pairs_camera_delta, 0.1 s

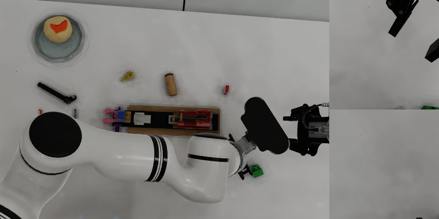R 236 38 803, -29 3 96, -6 100 -5, 34. L 153 96 891, 23 8 97, 46 87 -18, 10. Camera 910, 0 -21 -98

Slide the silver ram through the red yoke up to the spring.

R: position x=+0 y=+0 z=+0 rotation rx=+0.0 ry=+0.1 rz=+0.0 grip=+1 | L: position x=+0 y=+0 z=+0 rotation rx=+0.0 ry=+0.0 rz=+0.1 grip=-10
